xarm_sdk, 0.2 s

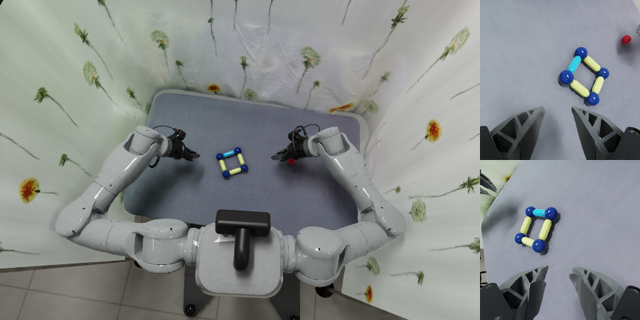R 383 -128 97, 1 70 -71, 60 -57 -56, 30. L 366 207 110, 16 -57 -81, -51 -75 42, 31. Camera -5 8 1216, 31 1 -95, 7 -100 1
right.set_servo_cartesian([383.3, -128.2, 96.7, -142.0, -25.0, 27.9])
right.set_gripper_position(328)
left.set_servo_cartesian([365.6, 206.7, 109.6, 152.4, -24.0, -22.4])
left.set_gripper_position(334)

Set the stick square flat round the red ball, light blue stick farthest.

right.set_servo_cartesian([386.7, -104.3, 93.7, -142.4, -22.4, 28.6])
right.set_gripper_position(321)
left.set_servo_cartesian([360.1, 190.8, 102.6, 150.5, -21.1, -17.4])
left.set_gripper_position(326)
